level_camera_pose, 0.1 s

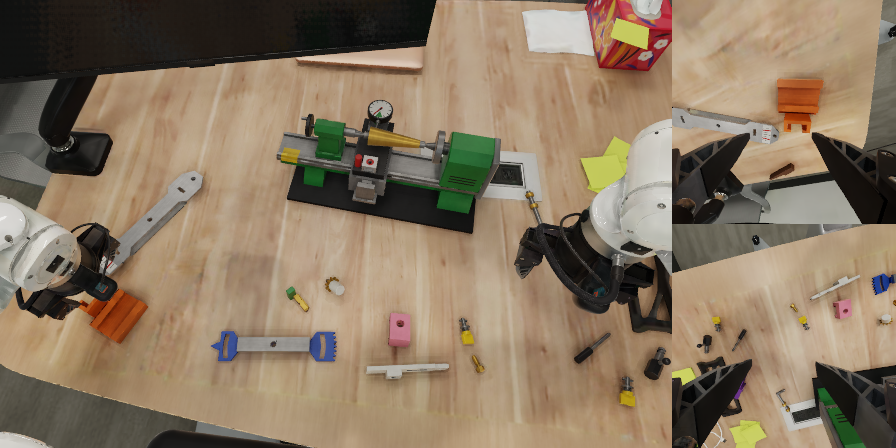R 302 597 231, 0 100 -1, -92 0 39, 80. L -397 703 275, -16 97 18, -48 8 -88, 80. Camera 802, 0 88 47, 100 0 0
R575649308500600499408500539080 L401676319484597518452508412080

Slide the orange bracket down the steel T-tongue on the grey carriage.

R576649308500600500408500539080 L395679316478597513452501412080
